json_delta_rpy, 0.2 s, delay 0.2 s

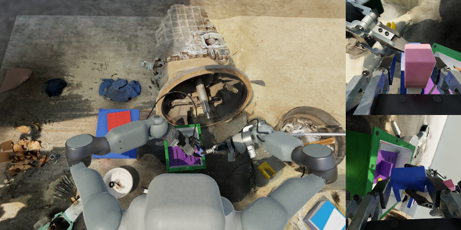R 349 -124 244, -20 89 -42, -33 34 88, 52. L 348 -119 246, -25 -76 -60, -64 60 -48, 45. Camera 7 17 1583, 38 1 -93, 2 -100 -1

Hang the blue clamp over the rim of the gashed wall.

{"right": {"grip": 0.11}, "left": {"position": {"x": 0.3, "y": -0.2, "z": 0.5}, "rotation": {"roll": 0.1, "pitch": 0.0, "yaw": 0.5}, "grip": 0.00}}
